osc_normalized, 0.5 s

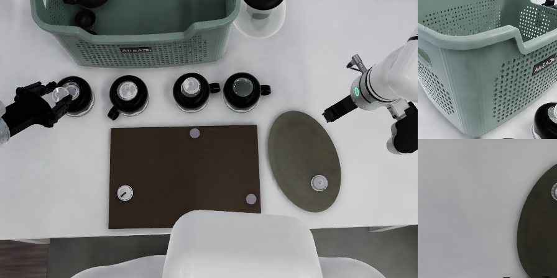R 340 -225 124, 12 6 -99, -49 87 -1, 33. L 395 289 99, 60 -53 -60, -66 -75 0, 29. Camera 71 21 1014, 24 -1 -97, -4 -100 0

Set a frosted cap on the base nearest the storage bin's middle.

[-0.001, 0.002, -0.001, 0.000, 0.000, 0.000, -0.17, 0.017, -0.011, -0.024, 0.002, 0.000, -0.003, 0.22]
